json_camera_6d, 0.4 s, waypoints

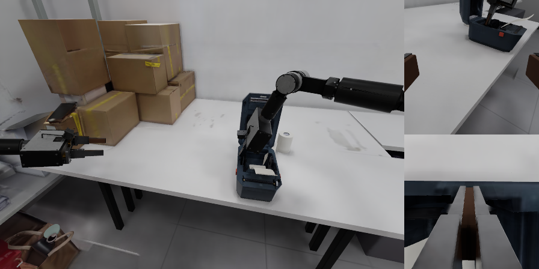R 149 70 713, -28 71 64, 18 -62 77, 0. L -311 36 587, 92 2 39, 35 40 -85, 74. Base. Camera 534, 0 -85 -52
{"right": {"position": [0.149, 0.070, 0.713], "rotation": [-0.941, -0.336, -0.044, 0.185, -0.617, 0.765], "gripper": 0.000}, "left": {"position": [-0.311, 0.036, 0.587], "rotation": [0.169, -0.916, -0.364, 0.347, 0.401, -0.848], "gripper": 0.074}, "base": [0.000, 0.000, 0.000]}

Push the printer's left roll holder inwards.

{"right": {"position": [0.157, 0.070, 0.712], "rotation": [-0.941, -0.336, -0.044, 0.184, -0.618, 0.765], "gripper": 0.000}, "left": {"position": [-0.311, 0.036, 0.587], "rotation": [0.168, -0.916, -0.363, 0.347, 0.400, -0.848], "gripper": 0.074}, "base": [0.000, 0.000, 0.000]}
